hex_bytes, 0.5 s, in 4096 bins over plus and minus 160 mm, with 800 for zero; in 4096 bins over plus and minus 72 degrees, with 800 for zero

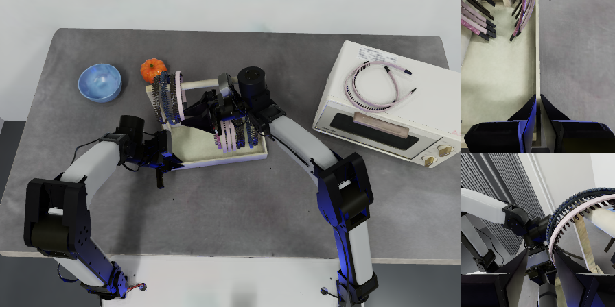R -115 712 383, -98 10 -17, -11 44 89, 35. L -153 896 329, 64 77 8, 13 -1 -99, 5. Camera 929, -1 93 38, 100 1 0

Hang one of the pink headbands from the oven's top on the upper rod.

7E97FA5F77DE7F47E5969800800800800800800FFF
